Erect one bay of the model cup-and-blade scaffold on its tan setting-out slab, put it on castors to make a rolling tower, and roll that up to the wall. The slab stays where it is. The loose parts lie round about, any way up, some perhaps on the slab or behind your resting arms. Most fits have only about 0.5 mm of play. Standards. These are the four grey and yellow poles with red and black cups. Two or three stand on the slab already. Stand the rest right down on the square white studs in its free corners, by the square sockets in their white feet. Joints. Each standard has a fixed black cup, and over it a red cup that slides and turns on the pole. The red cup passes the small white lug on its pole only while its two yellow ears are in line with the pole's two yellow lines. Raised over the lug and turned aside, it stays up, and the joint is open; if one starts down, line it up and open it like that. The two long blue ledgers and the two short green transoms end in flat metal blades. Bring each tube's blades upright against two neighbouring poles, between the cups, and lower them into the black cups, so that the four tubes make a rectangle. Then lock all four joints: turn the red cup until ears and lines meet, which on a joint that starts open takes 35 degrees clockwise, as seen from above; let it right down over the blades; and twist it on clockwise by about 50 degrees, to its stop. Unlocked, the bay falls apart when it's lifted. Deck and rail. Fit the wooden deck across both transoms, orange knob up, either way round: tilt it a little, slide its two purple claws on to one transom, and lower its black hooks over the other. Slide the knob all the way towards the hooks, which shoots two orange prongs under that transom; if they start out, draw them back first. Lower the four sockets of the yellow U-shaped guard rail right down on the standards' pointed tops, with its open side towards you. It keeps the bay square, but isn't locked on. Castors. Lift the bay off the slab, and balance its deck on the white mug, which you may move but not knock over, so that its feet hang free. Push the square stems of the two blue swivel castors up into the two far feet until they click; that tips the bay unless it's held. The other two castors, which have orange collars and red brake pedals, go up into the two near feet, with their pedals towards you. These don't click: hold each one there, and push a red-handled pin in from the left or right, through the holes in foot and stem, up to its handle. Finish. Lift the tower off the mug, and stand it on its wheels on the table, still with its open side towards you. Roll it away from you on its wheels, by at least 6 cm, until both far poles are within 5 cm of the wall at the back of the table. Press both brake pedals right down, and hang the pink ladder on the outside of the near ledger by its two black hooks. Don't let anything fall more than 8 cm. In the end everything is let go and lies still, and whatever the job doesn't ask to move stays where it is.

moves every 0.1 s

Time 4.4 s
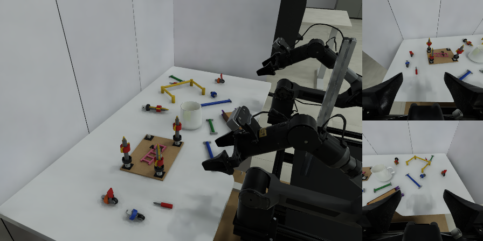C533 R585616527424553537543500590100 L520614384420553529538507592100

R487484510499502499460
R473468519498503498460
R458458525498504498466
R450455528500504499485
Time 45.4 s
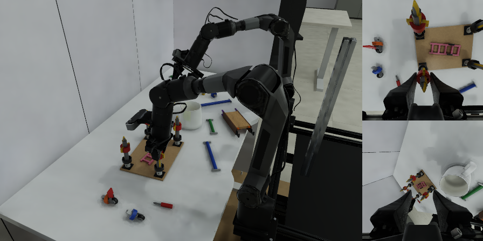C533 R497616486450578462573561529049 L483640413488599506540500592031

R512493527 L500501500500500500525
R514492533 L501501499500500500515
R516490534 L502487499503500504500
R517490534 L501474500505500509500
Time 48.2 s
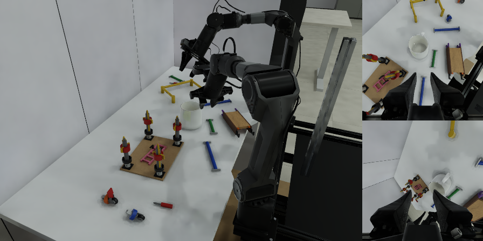C533 R505612505450578461573561529049 L524624462487588545597502525033

L526503533500515500500
L522515527496512499500
L517525521493510498500
L514531516491508497500
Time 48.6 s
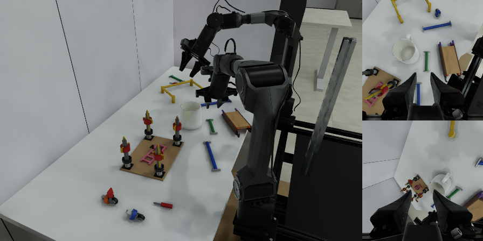C533 R505612505450578461573561529049 L530629470492590543599503512033

L510522511493505498500
L507518507494503498500
L504516504494501498500
L502517502494501498500
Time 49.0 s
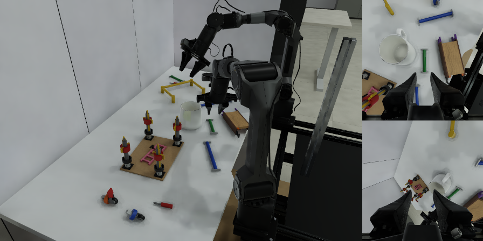C533 R505611505450578461573561529049 L532638472495594535600502508033

L502516500494500497500
L502513500495500498500
L501510501496500498500
L501508501496500498500
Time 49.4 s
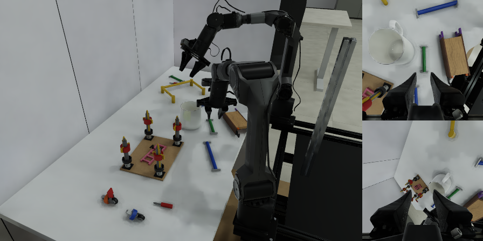C533 R505611505450578461573561529049 L532642472496595530600501508033

L501507501496500498500
L501507501496500498500
L501507500497499498500
L501505500
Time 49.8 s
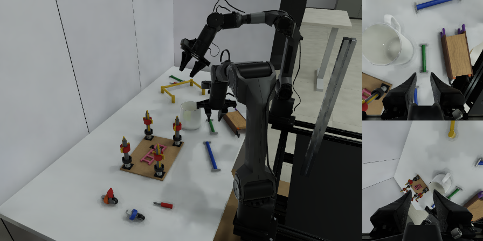C533 R505611505450578461573561529049 L532645472497596527600501507033

hold
hold
hold
L502514505
L503528510
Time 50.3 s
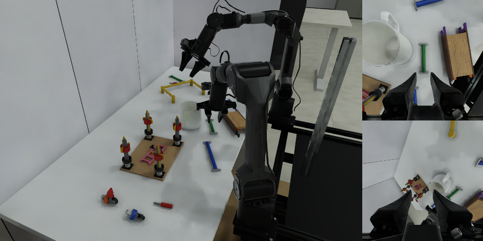C533 R505611505450578461573561529049 L532646472497597526600501508033

L502533512
L502532511
L502527508501499499500
L502523507
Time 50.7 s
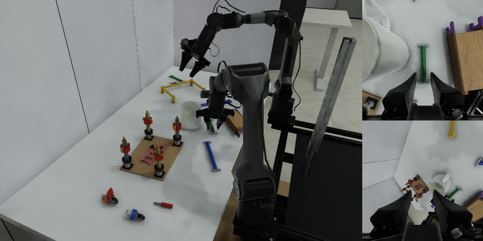C533 R505611505450578461573561529049 L532658476498597526600500508033

L502514504
L502507502
L502502500
L502501500
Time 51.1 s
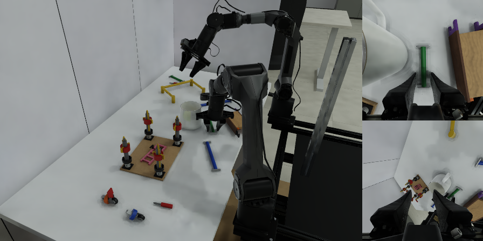C533 R505612505450578461573561529049 L532660477498597526600500508033

L502502500500499499491
L502501500500499499491
L502501500499499500482
L501501499499500500484
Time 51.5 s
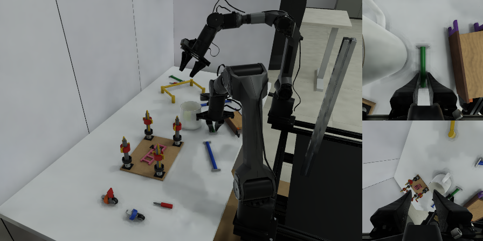C533 R505612505450578461573561529049 L533660477498597526600499509015

L501501499500500500488
L500500500500501500490
L500500500500501500491
L500500500500501500495
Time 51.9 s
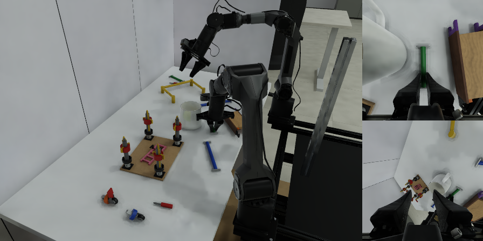C533 R505612505450578461573561529049 L533660477498597526600499509011

L500500500500500500495
L500489499500500500495
L500477498
L500467497
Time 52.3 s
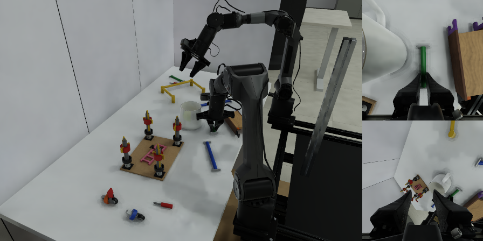C533 R505611505450578461573561529049 L533658476499597525600499509011

L499459500
L500469502
L500480502
L500489502
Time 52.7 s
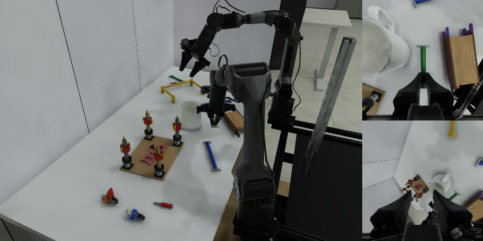C533 R505611505450578461573561529049 L533652475499597524600499509011

L500491502
L500491503
L500491503
L500492503
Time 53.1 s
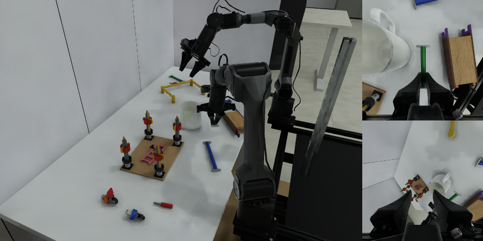C533 R505611505450578461573561529049 L533650475498597525600499509011

L500495502
L500497501
hold
hold
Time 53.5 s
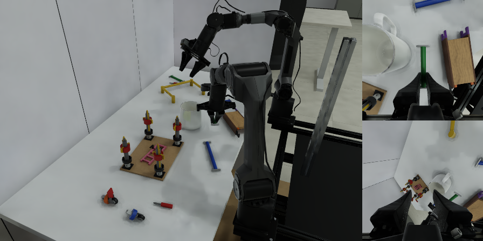C533 R505611505450578461573561529049 L533649476498597526600499509011

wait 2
L498485499501498498490
L497470498502495496490
L496460497504493494490
L496457497504492493490
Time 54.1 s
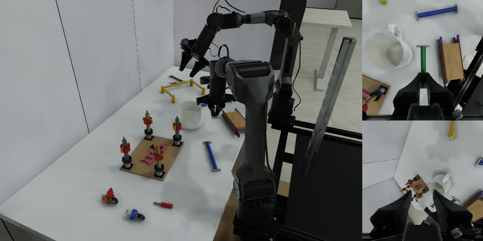C533 R505611505450578461573561529049 L532640476501596529599495513011

L496457496503492493490
L497459496503492493490
L497459496503491493490
L497458496503491492490
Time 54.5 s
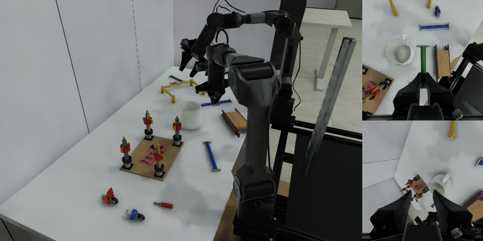C533 R505611505450578461573561529049 L532625475505594533597488521011

L496459496503491492490
L496460495505489490490
L495462495507486487490
L495471495508483485490
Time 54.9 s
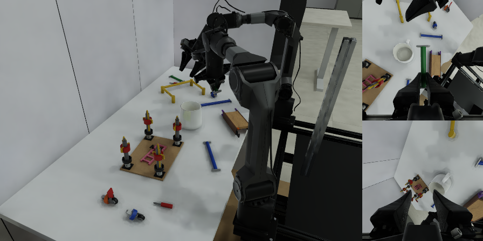C533 R505611505450578461573561529049 L531611474510591541592476531011

L494480496508483484490
L494489496508483484490
L494496497509483484490
L493500498509482485490
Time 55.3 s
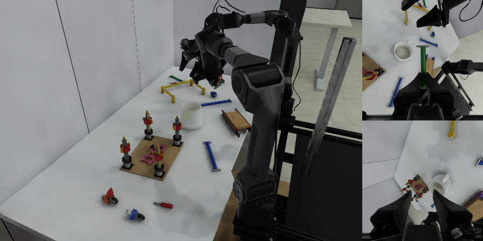C533 R505611505450578461573561529049 L529606472516585550581460542011

L492501499509482485490
R506496491499496506491 L492502499509482485490
R513492483497492512491 L492502499510482485490
R516488477496489517486 L492502499510482484490
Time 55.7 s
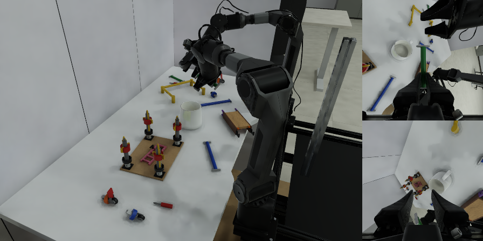C533 R508611501448574457568566532039 L527606471518576563562442552011

R515486475496488520490 L491501498510481485490
R515485475496488520500 L490501498509481485490
R515486475496488520500 L490502498509481485490
R509490483497492514500 L492502499507487489490
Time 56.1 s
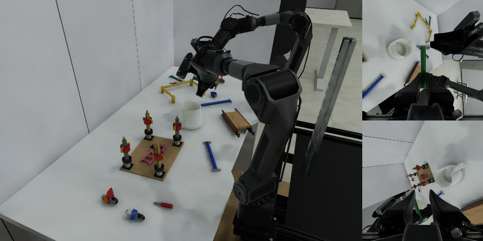C533 R515606493441559445548580535032 L526606470517566573542428555011

R508491485497492513500 L492502499506488490490
R509491485497493512500 L492502499506489491490
R510491485498493512500 L492503498505489492490
R506493490498495509500 L493503499504492494490
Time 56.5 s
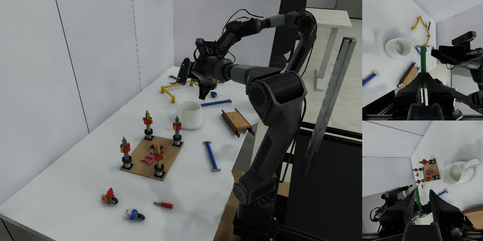C533 R518604488439550438535587536032 L525605470515560579528421554011

R504495491499496507500 L493503499502494497490
R505496491499496507500 L494504499501497499490
R505496491499496506500 L495504499
R505495491499496506500 L496505500
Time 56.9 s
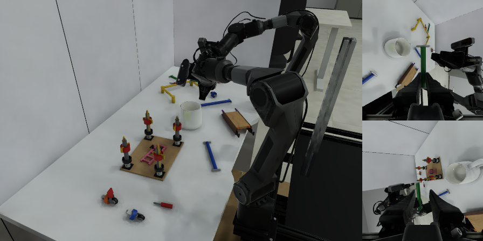C533 R519603487438545436527589536032 L525605470515558580526420554011

R505496491499496506500 L496505499
R505496491498496506500 L496504500
R505496490498496505500 L497503500
R504497492499496503500
